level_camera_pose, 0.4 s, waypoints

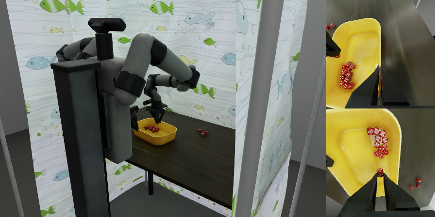R -28 534 1257, 8 99 7, 79 -11 60, 15. L -141 561 1214, 56 73 -40, -71 18 -68, 3. Camera 616, 0 34 94, 100 0 0
R493633564508599507579489560015 L465640554556573460429518432003

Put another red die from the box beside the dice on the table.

R535632564508599508579489560000 L465640553556573460428517432000
